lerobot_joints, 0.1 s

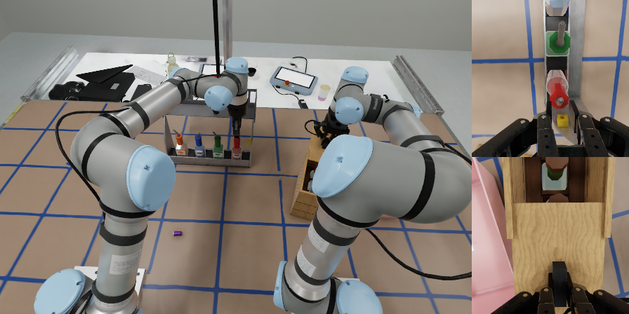R joints 73 -77 95 -109 -90 179, 589 -413 196, 0 1 -100, 27 96 1, 17. L joints -114 -126 -63 -81 89 -113, 621 -50 199, -1 -1 -100, 100 -2 -1, 26. Camera -110 -63 949, 63 1 -78, 4 -100 1
{"right_j1.pos": 73.3, "right_j2.pos": -76.8, "right_j3.pos": 95.1, "right_j4.pos": -109.2, "right_j5.pos": -90.0, "right_j6.pos": 179.1, "right_grip.pos": 19, "left_j1.pos": -114.0, "left_j2.pos": -125.9, "left_j3.pos": -62.6, "left_j4.pos": -81.3, "left_j5.pos": 88.8, "left_j6.pos": -113.2, "left_grip.pos": 29}

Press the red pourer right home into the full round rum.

{"right_j1.pos": 73.2, "right_j2.pos": -77.3, "right_j3.pos": 95.5, "right_j4.pos": -109.2, "right_j5.pos": -90.0, "right_j6.pos": 179.1, "right_grip.pos": 34, "left_j1.pos": -114.0, "left_j2.pos": -125.2, "left_j3.pos": -60.7, "left_j4.pos": -83.6, "left_j5.pos": 88.8, "left_j6.pos": -113.1, "left_grip.pos": 29}
